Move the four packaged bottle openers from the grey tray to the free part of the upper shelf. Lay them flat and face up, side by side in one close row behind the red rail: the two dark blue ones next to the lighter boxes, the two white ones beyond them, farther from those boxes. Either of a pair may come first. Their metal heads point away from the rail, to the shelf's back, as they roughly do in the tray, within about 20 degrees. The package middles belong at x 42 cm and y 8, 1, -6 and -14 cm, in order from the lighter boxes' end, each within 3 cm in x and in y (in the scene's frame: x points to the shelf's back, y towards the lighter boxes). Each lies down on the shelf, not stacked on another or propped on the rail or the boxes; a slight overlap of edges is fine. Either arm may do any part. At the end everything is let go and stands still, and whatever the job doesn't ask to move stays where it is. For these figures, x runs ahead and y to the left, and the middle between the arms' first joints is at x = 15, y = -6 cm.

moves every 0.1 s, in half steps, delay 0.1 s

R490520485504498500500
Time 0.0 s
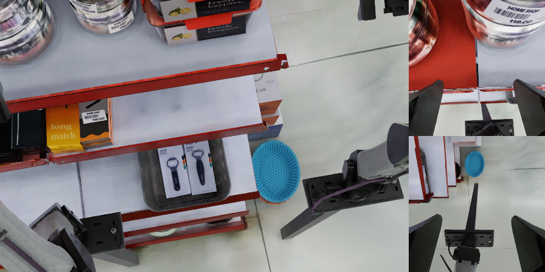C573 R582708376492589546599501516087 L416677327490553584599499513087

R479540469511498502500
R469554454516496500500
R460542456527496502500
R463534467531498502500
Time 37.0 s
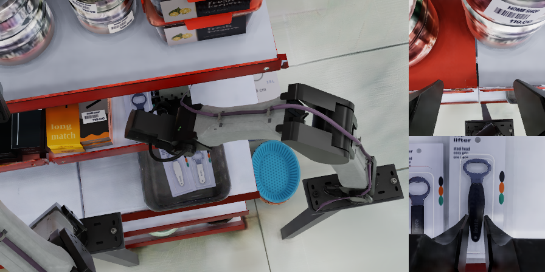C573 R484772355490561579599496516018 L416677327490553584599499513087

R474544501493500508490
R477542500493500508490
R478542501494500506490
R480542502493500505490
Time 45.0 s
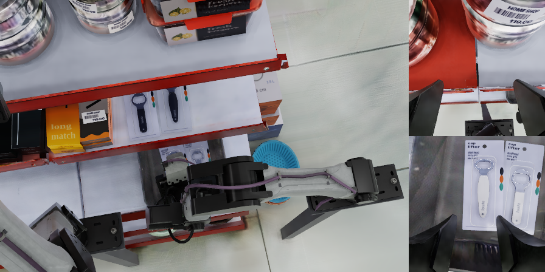C573 R481840326476560576595499531050 L416677327490553584599499513087

R499496502
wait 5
R506516506498500496500
R513536514496500495500
R509552524494500494500
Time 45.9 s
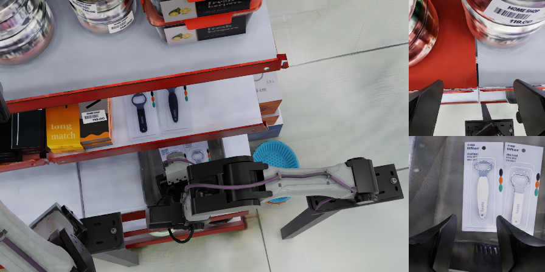C573 R481840327477560576595498531050 L416677327490553584599499513087

R509570528490500494500
R495574529485498498500
R476566525482496503500
R473546510484494504500
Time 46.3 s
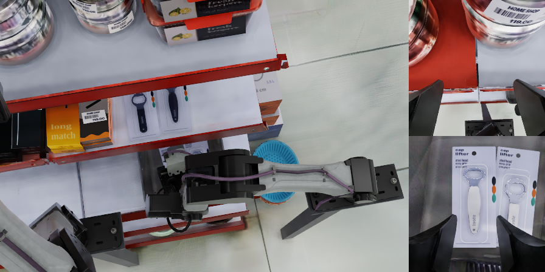C573 R482846334481562576596495528050 L416677327490553584599499513087

R477532496487494506500
R491526483489492503500
R498528480490494501500
R499526481492494502500
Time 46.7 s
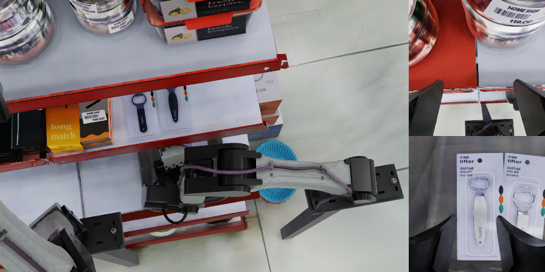C573 R479848336480564574596498528050 L416677327490553584599499513087

R498526483492494502500
R511534485492496498500
R522538490494496494500
R531538495498498492500
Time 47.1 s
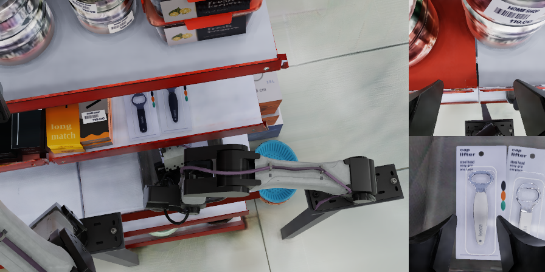C573 R481852335479566572595498530050 L416677327490553584599499513087

R534536497499498490500
R533532498501500491500
R533530498501500491500
R532530497500500493460
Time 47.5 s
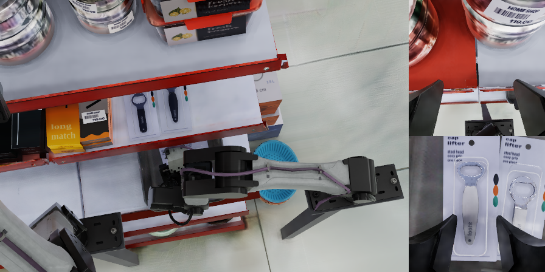C573 R483855335480567572595495530050 L416677327490553584599499513087

R533530496498500492460
R535530495496500491467
R538526490495500488483
R538526490495500488484
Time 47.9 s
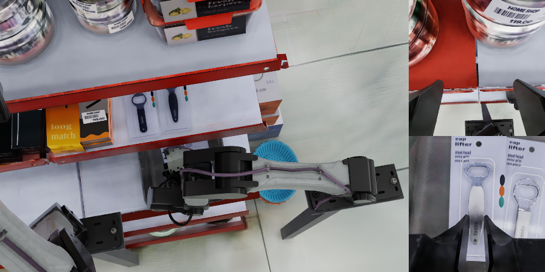C573 R482855335479565573595497530018 L416677327490553584599499513087

R538526490495500488484
R502494492497500498490
R470462492496500507490
R456448493496500511490
R444436493495500516490
R441430494497500517490
R443430495498500515490
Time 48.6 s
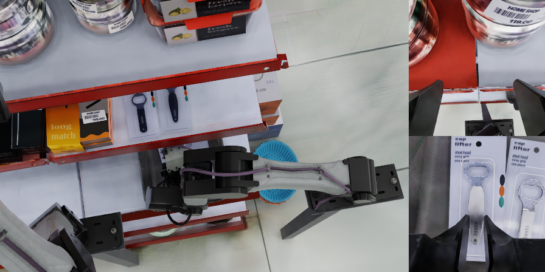C573 R480853334477566572595499531018 L416677327490553584599499513087

R465432493506502513490
R483432490516502509490
R500424484524502507490
R509414480530504508490
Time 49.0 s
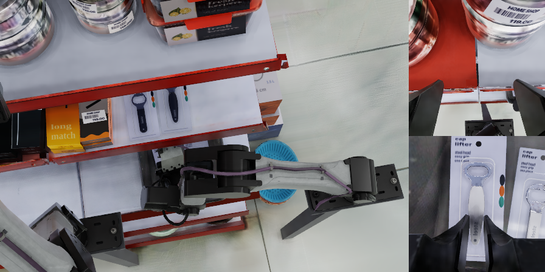C573 R477848333475564572595502532018 L416677327490553584599499513087

R511400476530506508490
R510392478527506509490
R515388478522508506490
R522390478516508500490
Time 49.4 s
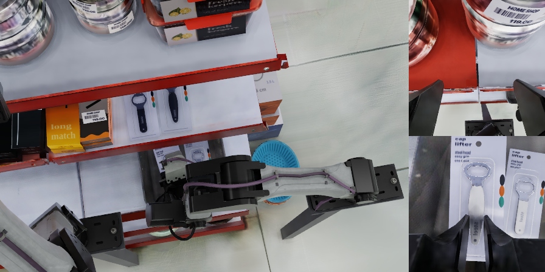C573 R480839327473556578594499533018 L416677327490553584599499513087

R519414488513508501490
R515438497512506500490
R514458508510506499490
R516466509510506499490
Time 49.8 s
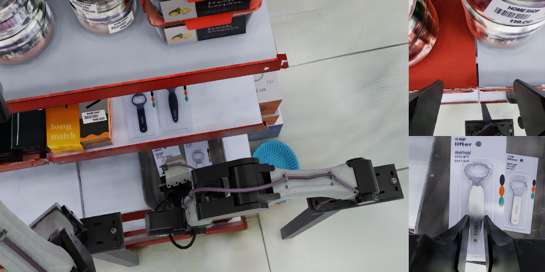C573 R480832325473555579595499532018 L416677327490553584599499513087

R509464508509504501490
R507464508509504501490
R501466505508504502490
R495474501505502503490
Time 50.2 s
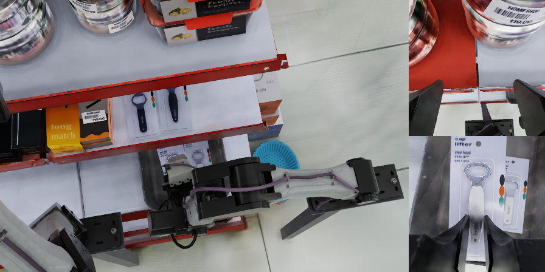C573 R482830326476553581595497530018 L416677327490553584599499513087

R496486500
R501496498
hold
hold
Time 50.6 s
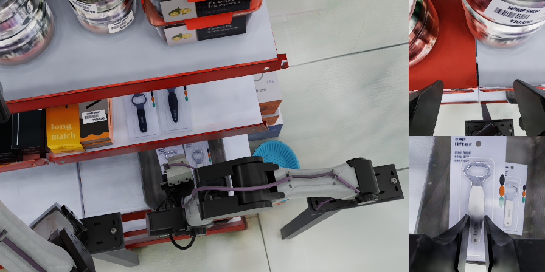C573 R482827326476551582595498530018 L416677327490553584599499513087

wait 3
R504482481499500502490
R507464465497502505490
R519436444497504505490
R529420434497506505490
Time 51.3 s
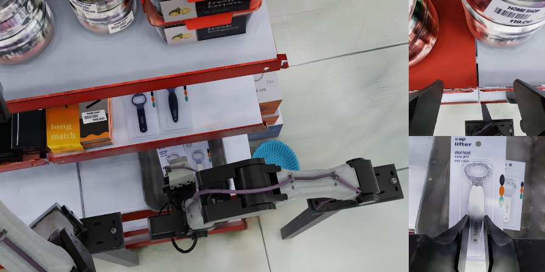C573 R483825323475552582595499530018 L416677327490553584599499513087

R546406436498508503490
R563402446499508497490
R574396460501510494490
R575390470503510490490
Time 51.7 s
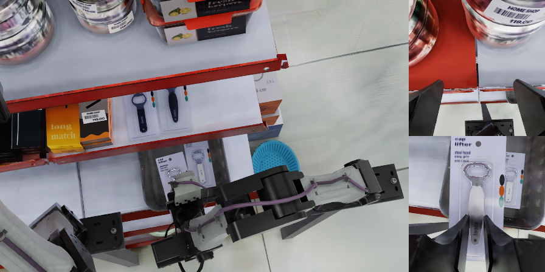C573 R486808310472552580595505530018 L416677327490553584599499513087

R574384480503510490490
R574380487504508489490
R572374500504508489490
R571372509505508487490
